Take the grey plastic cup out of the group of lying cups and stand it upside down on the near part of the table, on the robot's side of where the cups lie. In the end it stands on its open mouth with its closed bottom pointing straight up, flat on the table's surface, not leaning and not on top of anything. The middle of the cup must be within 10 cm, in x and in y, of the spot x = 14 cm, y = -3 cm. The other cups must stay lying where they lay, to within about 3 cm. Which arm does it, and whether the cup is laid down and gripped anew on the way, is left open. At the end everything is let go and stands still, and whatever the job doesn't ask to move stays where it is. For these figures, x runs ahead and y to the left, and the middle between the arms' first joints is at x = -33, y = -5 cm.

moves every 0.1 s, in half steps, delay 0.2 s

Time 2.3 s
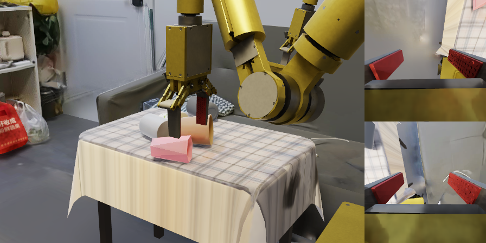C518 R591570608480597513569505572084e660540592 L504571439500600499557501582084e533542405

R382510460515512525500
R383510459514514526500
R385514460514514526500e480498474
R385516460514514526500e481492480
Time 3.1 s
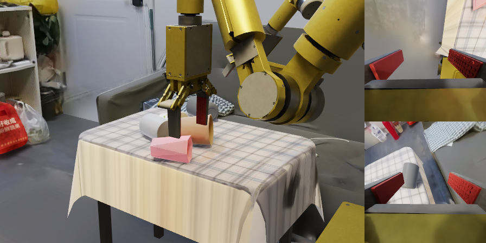C518 R540576594450577540579522557084e650541576 L504571439500600499557501582084e533542405

R449532478509504511500e479486478
R475522488
R490510493
R496500496
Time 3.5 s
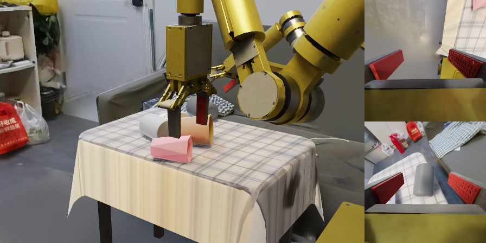C518 R526584588444567549580528554084e646540568 L504571439500600499557501582084e533542405

R497496497
R497496497
R499496499
R499496499
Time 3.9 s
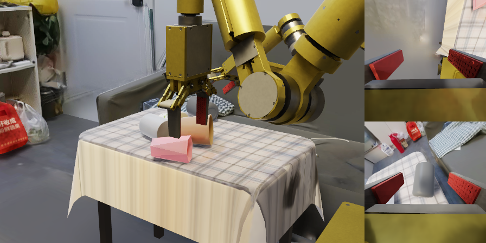C518 R525585588444567549580527554084e646539568 L504571439500600499557501582084e533542405

hold
R493508499
R486518501
R479538500497502500500
R474554496
R478556494
R484552494
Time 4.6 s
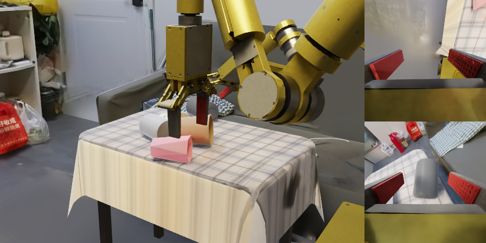C518 R521591588444567548580528553084e644538566 L504571439500600499557501582084e533542405

R490542493
R493534493
R493522496
R497512497
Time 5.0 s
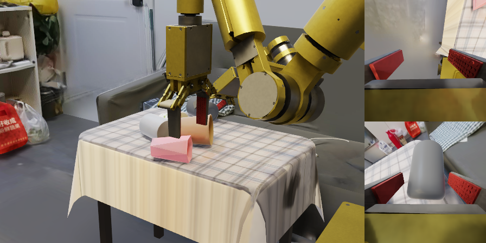C518 R518601587444568548580529552084e641536563 L504571439500600499557501582084e533542405

R499504499
hold
hold
hold
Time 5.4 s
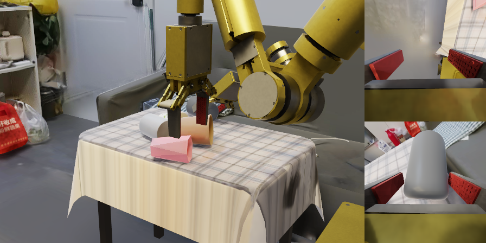C518 R518604586444567549580528553084e640535561 L504571439500600499557501582084e533542405

hold
R500500500500500500495
R500500500500500500495
R500500500500500500495
R500500500500500500490
R500500500500500500490
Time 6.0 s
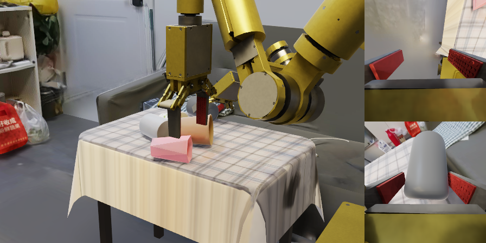C518 R518604586444567549580528553079e640535561 L504571439500600499557501582084e533542405

R500500500500500500490
R500500500500500500490
R500500500500500500495
R500500500500500500495
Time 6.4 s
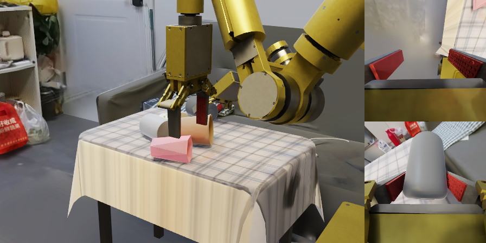C518 R518604586444567549580528553070e640535561 L504571439500600499557501582084e533542405

R503486497500500500495
R503474494500500500505
R512450475487504499500
R522428458476510497500
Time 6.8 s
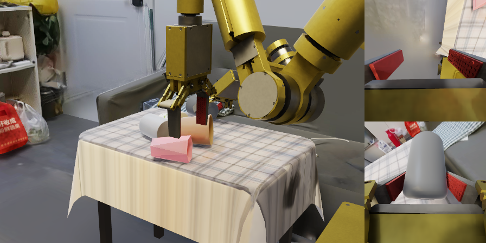C518 R518602586444567549580528552070e640535562 L504571439500600499557501582084e533542405

R532428435455518496500
R540434417437524494500
R541448416432526492500
R540458420432524492500e491476524
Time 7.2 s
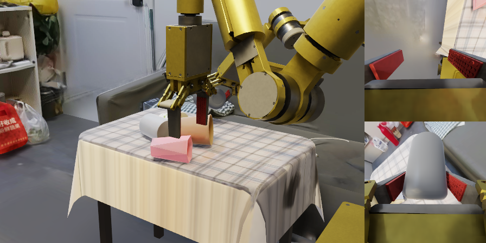C518 R524589575452580535586537536070e640533563 L504571439500600499557501582084e533542405

R540472420433526493500
R542482424433526493500
R543494423432526492500e524524522
R543500423432528492500e534534525
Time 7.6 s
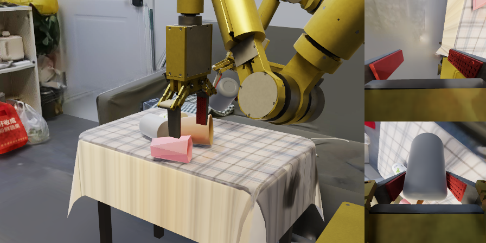C518 R533582557460592499592540497070e639530566 L504571439500600499557501582084e533542405

R545512430432526492500
R545522430432526492500
R541534437440524492500
R537542442447520493500e568560505
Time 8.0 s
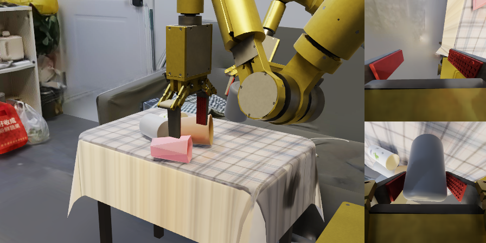C518 R543582539461583460589523462071e646539568 L504571439500600499557501582084e533542405

R527540462469512496500e555540526
R519538488491504498500
R507516493
R503506497e505500510
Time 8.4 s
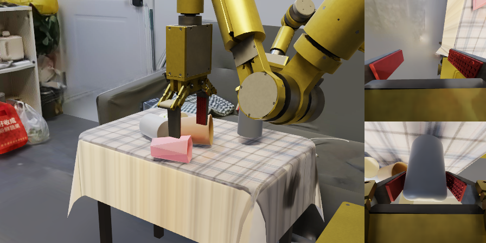C518 R549590530458569441584506446071e657549568 L504571439500600499557501582084e533542405

Re502498513
hold
hold
hold
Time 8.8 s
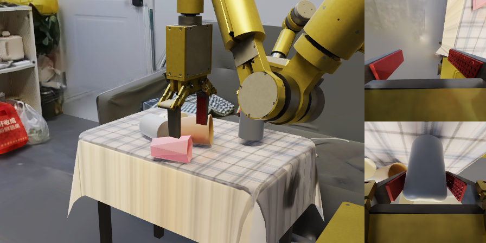C518 R549591529458569441584505446071e659550569 L504571439500600499557501582084e533542405

R501508501
R502520504499500499500
R503520503e510498533
R503516503e512496540
R503514506
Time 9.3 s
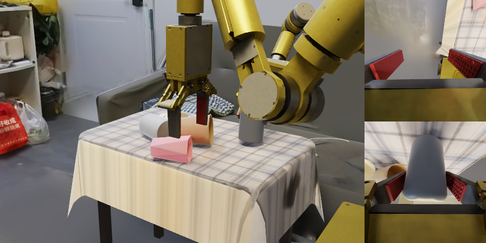C518 R549593529458568440584505446071e659550569 L504571439500600499557501582084e533542405

R501508501
hold
Re504496517
Re504496517
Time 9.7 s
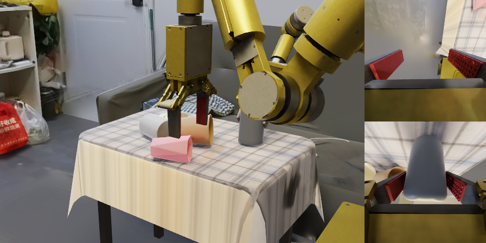C518 R549595530458568440584505446071e660550574 L504571439500600499557501582084e533542405

R502502504
hold
hold
R500500500500502500514
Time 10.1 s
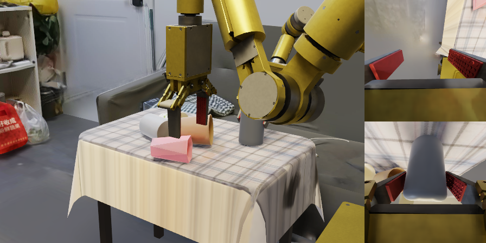C518 R550595530458569440584505446071e661550575 L504571439500600499557501582084e533542405

R500500500500502500513
R501500499500500500511
hold
hold
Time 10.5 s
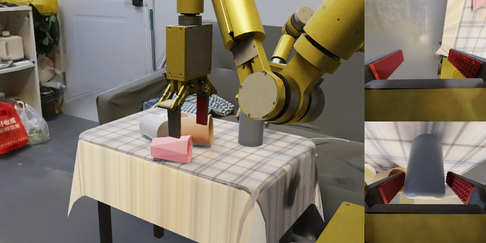C518 R550595530458569441584504446080e661550576 L504571439500600499557501582084e533542405

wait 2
R503494506
R506488511
R514472521
R520460529e512490543
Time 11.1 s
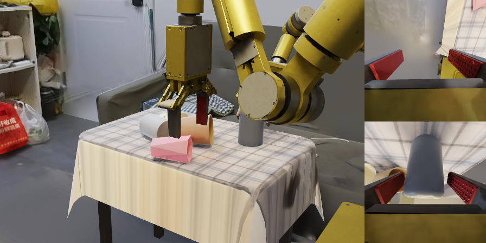C518 R550594530458569441584505446082e661550577 L504571439500600499557501582084e533542405

R523448537e512486549
R527440541
R523434537
R522432536
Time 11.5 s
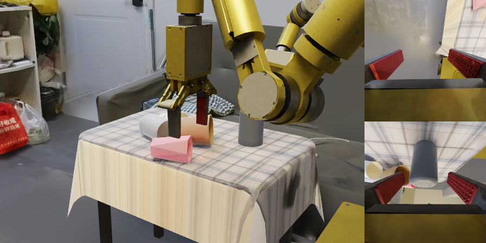C518 R555585536458569440584504446082e663548583 L504571439500600499557501582084e533542405

R515450525
R508468515
R503486506
R500496503
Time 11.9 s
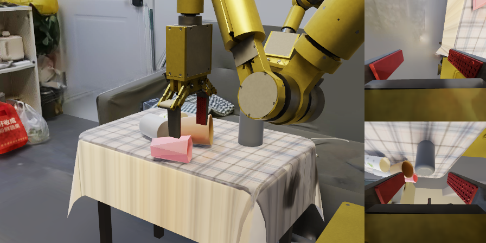C518 R559574542458569441584504446082e664545589 L504571439500600499557501582084e533542405

hold
hold
hold
hold
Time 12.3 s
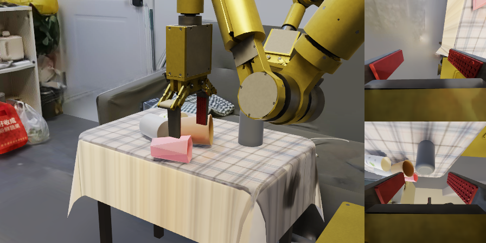C518 R559572543458569441584505446082e664545589 L504571439500600499557501582084e533542405

hold
hold
hold
hold
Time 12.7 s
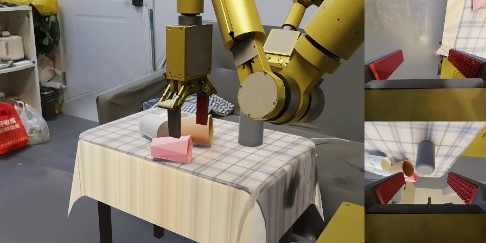C518 R559572543458569441584505446082e664545589 L504571439500600499557501582084e533542405

hold
hold
hold
hold
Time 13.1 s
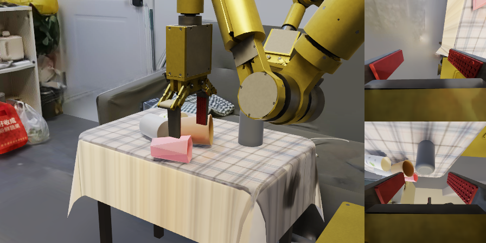C518 R559572543458569441584505446082e664545589 L504571439500600499557501582084e533542405

done
